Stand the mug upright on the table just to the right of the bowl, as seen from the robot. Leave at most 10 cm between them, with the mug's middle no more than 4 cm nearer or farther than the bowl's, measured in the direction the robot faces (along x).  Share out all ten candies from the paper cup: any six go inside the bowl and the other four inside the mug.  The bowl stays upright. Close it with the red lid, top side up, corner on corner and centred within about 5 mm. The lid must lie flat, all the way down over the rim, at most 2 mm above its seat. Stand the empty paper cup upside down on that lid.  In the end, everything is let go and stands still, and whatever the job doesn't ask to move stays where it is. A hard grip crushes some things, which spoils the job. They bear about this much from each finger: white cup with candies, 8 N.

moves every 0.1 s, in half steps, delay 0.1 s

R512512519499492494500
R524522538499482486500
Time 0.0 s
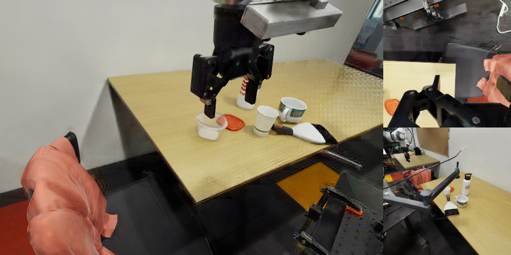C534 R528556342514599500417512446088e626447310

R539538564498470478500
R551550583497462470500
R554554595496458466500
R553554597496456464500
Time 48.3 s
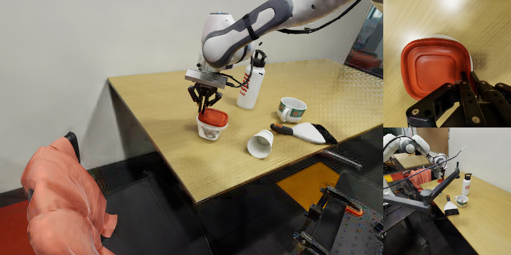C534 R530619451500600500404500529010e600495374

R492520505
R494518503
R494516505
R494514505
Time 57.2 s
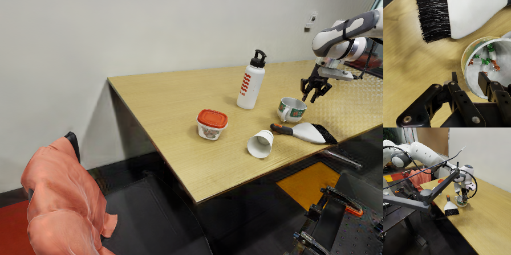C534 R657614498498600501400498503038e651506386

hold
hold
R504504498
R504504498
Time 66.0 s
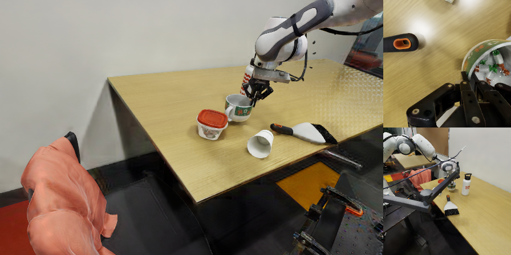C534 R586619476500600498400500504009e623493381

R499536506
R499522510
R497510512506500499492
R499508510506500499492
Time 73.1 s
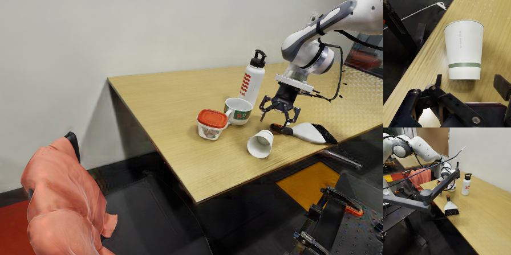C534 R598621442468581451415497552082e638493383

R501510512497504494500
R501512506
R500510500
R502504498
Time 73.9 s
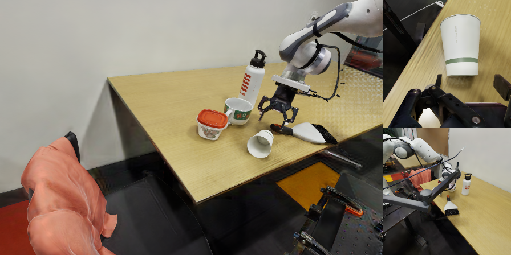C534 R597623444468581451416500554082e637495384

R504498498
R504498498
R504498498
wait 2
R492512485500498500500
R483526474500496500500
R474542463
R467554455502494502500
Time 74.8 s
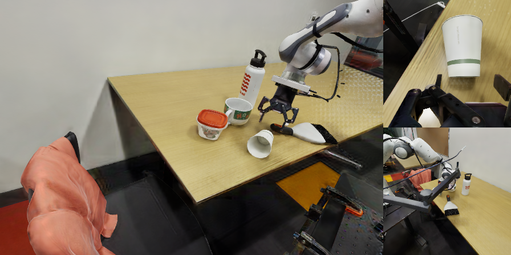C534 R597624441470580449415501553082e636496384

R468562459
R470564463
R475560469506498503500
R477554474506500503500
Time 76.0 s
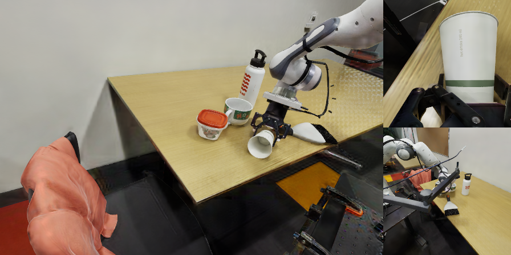C534 R592637433471581449414501551075e634498385

R496500498
hold
hold
hold
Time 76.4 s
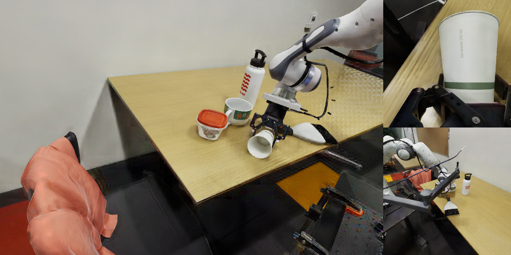C534 R591637433470581450414500551075e634498385

hold
hold
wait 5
R500500500500500498494
R500500500500500498494
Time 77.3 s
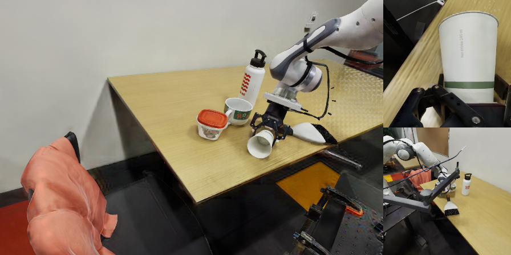C534 R591637433469581450414499551075e634498385

R500500500500500498495
hold
hold
hold
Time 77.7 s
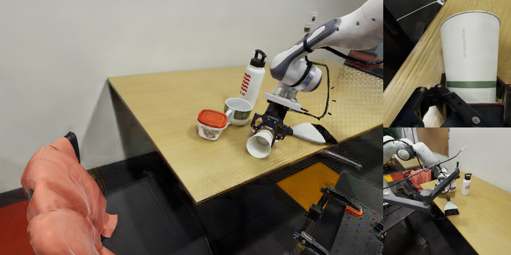C534 R590637433469581450414499551070e634498385

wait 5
R504500500
R504500502
hold
hold
hold
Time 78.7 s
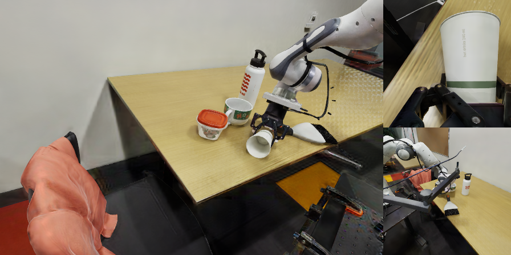C534 R591637433470581450414500552070e634498384

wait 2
R500476500
R498452500502500498500
R492416501513504487500
R486388499524506477500
R479372496535508466500
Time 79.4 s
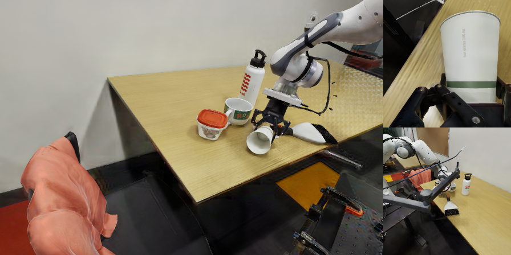C534 R590630436472585455416500554070e632491381

R479364490542508457500
R476372486545508453500
R476382486547510453500
R473404489548510455500
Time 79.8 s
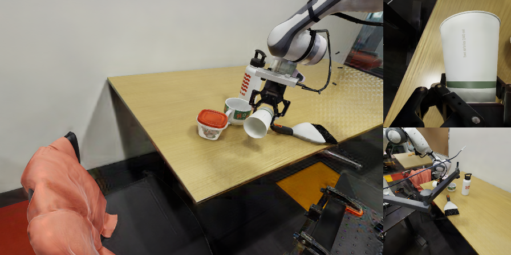C534 R584610438490596476419507559070e624473368

R469422493548512455500
R460444500548512457500
R450460507548510457500
R441474514548510457500
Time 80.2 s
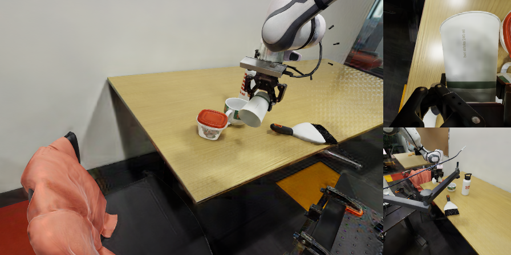C534 R577598438513599500425510566070e614464355

R434486519548510457500
R430490525548510457500
R427492532546512455500
R426496540545512453500
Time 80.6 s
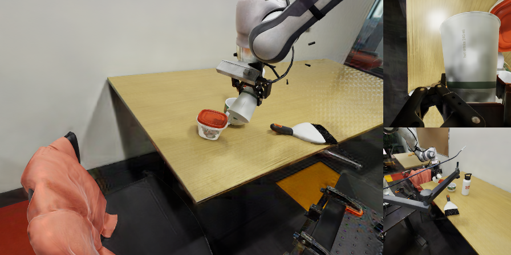C534 R567594438534591522431508572070e604465349

R422498546547512451500
R419504551547512451500
R417508551549512451500
R415522551547512453500
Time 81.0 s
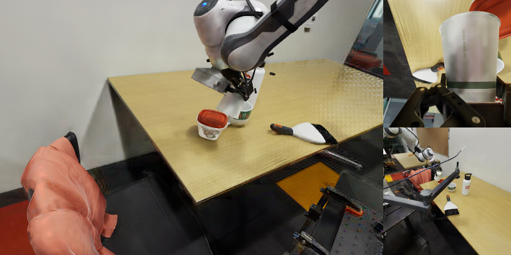C534 R556591440554575538438505578070e589474346

R417534551543510453500
R427544548536508460500
R436550545530506465500
R458542539520504476500
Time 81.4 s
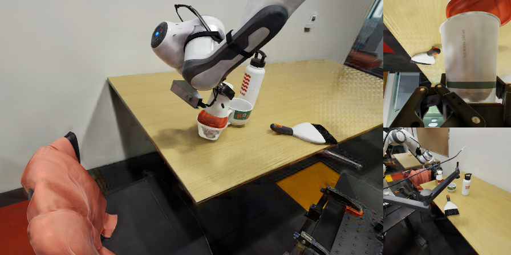C534 R545593443569555548443500582070e575489345

R475532533510502485500
R489520525505502489500
R498510520501502492500
R501510514499500494500
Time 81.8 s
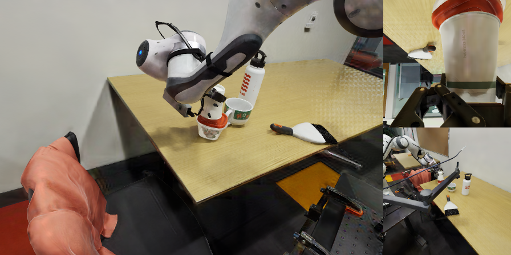C534 R542595446571549550444498583070e570499346

R501514510497500494500
R503516508497500494500
R503516506497498494500
R500512504
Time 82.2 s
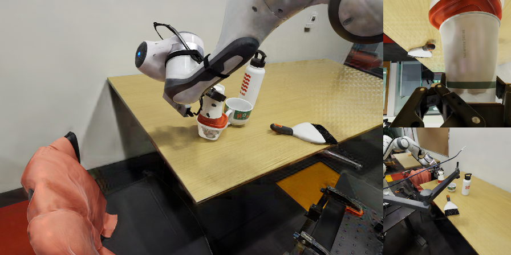C534 R542596447573547550444499583070e570501346

R498506500
hold
R498496496
R500496498
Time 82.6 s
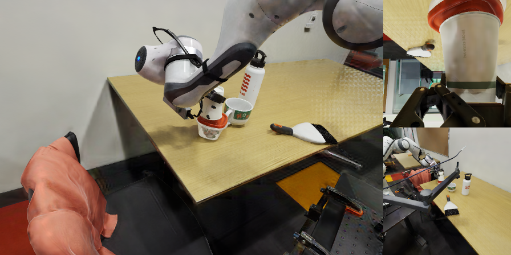C534 R542597448573546550443500582070e569503347

R502496498
R504498498
R504498496
R502496496
R502496496
R504496496
R504498498
R504498498
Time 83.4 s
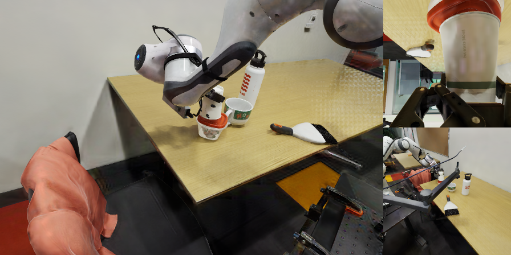C534 R541597448573547550443500582070e569502347

R504500496
R504500498
hold
hold
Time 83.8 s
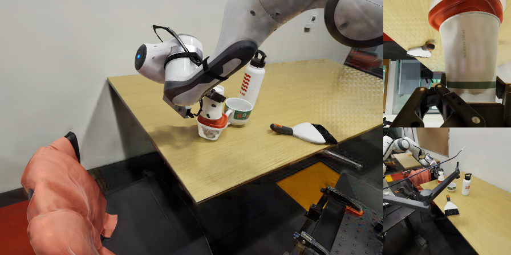C534 R542597448573547550443500582070e570502347

hold
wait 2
R509508507
R520514516
R520518518
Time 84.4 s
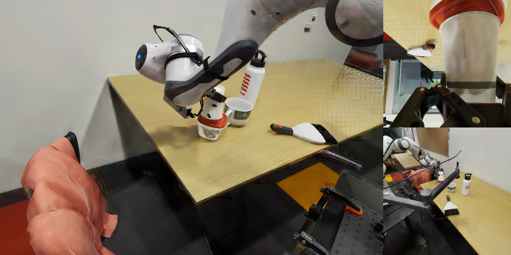C534 R543597448573546550443501582070e570502347

R518522520
R510524517
R501524514
R497526510
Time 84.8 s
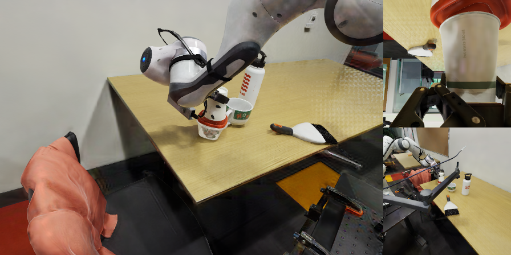C534 R546599449574547549444502583070e570502348

R495530509
R493528509
R493524509
R493520511
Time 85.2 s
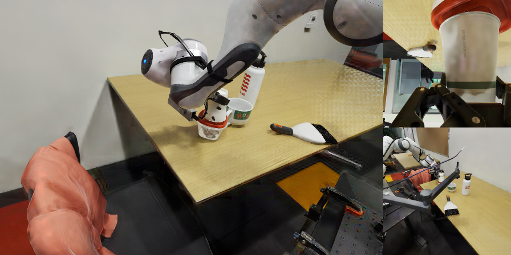C534 R546600449574547549443502582070e570502349

R493518511
R491516511504500504500
R491516511504500504500
R493514511
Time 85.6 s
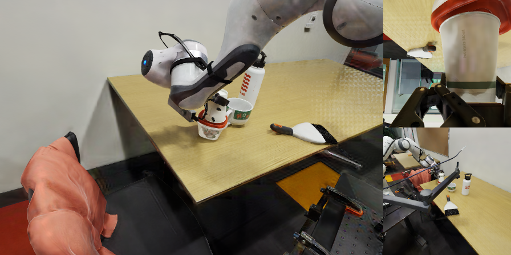C534 R546601449573547549443502582070e570503349

R495510511
R495504511
R495502509
R496502504
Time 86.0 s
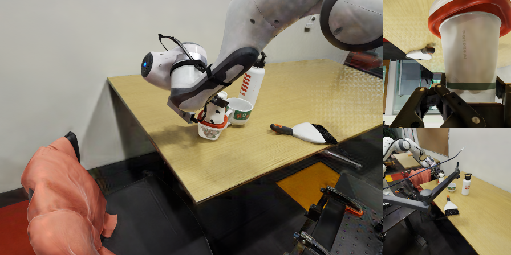C534 R546603450573547550443500582070e570504349

hold
hold
hold
hold
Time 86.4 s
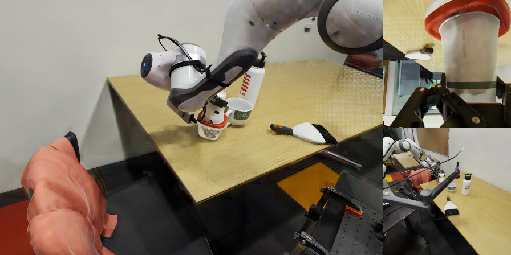C534 R545603450573547550443500582070e570505349

hold
R502498498500500500518
R502498498500500500518
R500498498500500500516
R500498496500500500507
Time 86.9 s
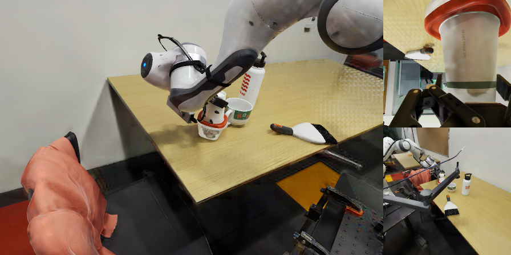C534 R545603451573547550443500582088e570505349

hold
hold
hold
hold
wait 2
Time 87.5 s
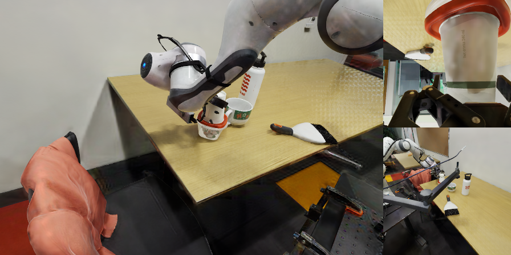C534 R545603450573547551443500582088e570504349

hold
R495486494
R489472487
R480458482
R475446476
R468438467
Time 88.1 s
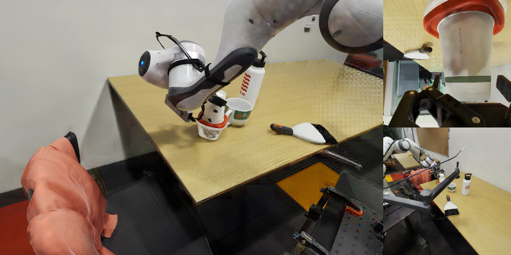C534 R542600449572547552442498582088e569503347

R462436460
R447432451496504496500
R434430443496504496500
R449448457494502497500
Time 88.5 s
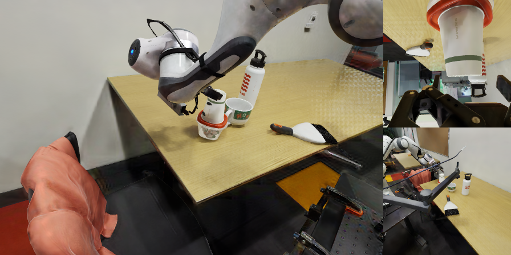C534 R535590444572547552443497582088e568501344

R471468471494502497500
R493486487494502497500
R506496497494504497500
R508496499494504497500
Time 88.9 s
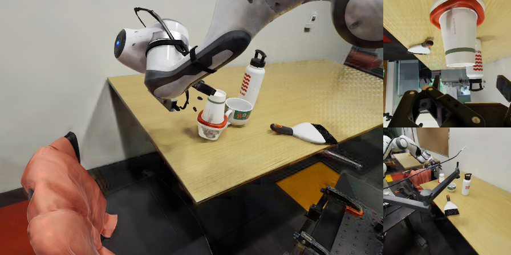C534 R530587440571546553442496581088e567500342

R508496499494504497500
R504498498494504497500
hold
R496502498
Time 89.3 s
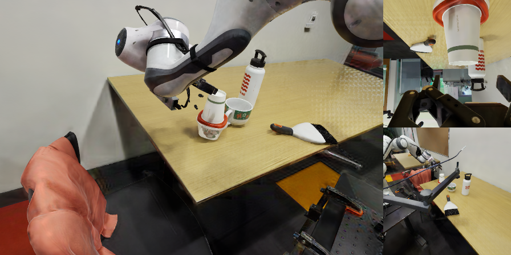C534 R532586440573546550444500583088e567501342

R496504500
R496506500
R498506500
hold
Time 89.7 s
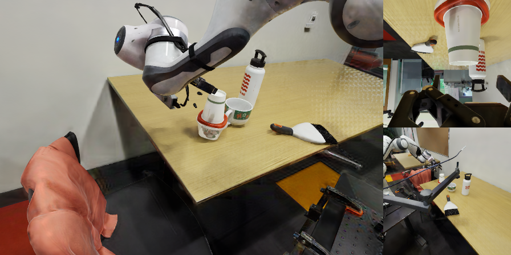C534 R531587440573547549444500583088e567501343

hold
hold
R500496502
R500496502
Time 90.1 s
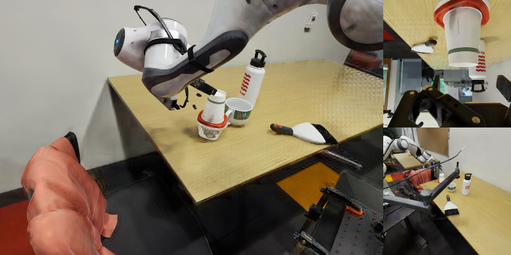C534 R531587440573547550444500583088e567502343

hold
hold
hold
hold
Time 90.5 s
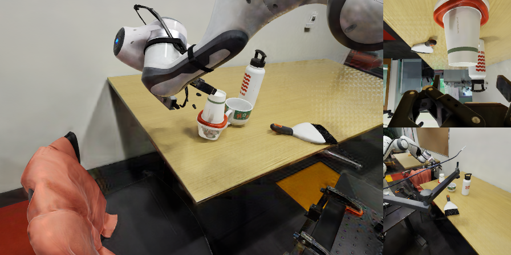C534 R531587440573547550444500583088e567502343

hold
hold
hold
hold
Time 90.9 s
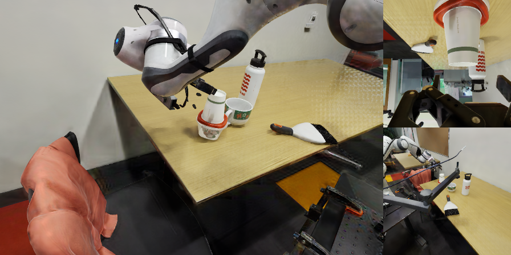C534 R531587440573547550444500583088e567502343

hold
hold
hold
hold
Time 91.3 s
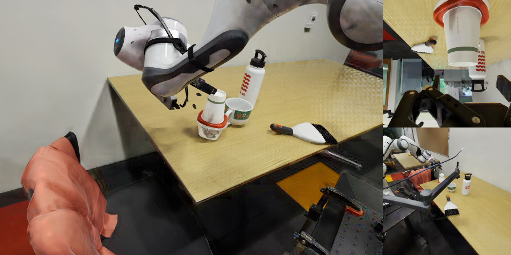C534 R531587440573547550444500583088e567502343

done
